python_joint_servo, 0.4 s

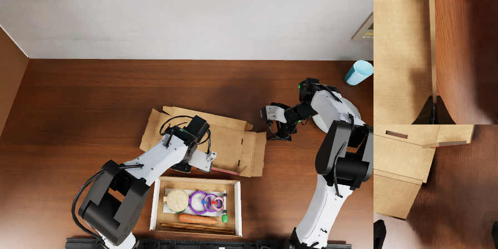R joints -10 132 100 -63 -29 -102, 423 -239 32, 0 50 -87, 100 1 1, 94. L joints -32 104 65 -47 -5 70, 285 82 43, 9 3 -100, -97 21 -8, 3. Camera 42 55 868, 42 2 -91, 2 -100 -1
right.servo_j([-0.169, 2.309, 1.743, -1.105, -0.511, -1.781])
right.gripper.move(0.094)
left.servo_j([-0.557, 1.819, 1.141, -0.820, -0.096, 1.213])
left.gripper.move(0.003)

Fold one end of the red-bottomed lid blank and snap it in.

right.servo_j([-0.084, 2.382, 1.799, -1.115, -0.538, -1.849])
left.servo_j([-0.559, 1.818, 1.130, -0.809, -0.096, 1.209])
left.gripper.move(0.000)
